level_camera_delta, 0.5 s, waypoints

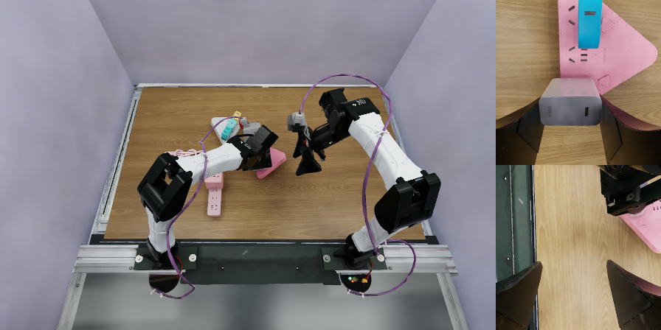R 147 725 401, -77 62 -16, 1 27 96, 70. L 34 870 480, 13 82 55, 98 -20 5, 53. Camera 940, 0 88 48, 100 0 0

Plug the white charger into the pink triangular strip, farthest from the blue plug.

R500500500500500500501 L489525484492502506459
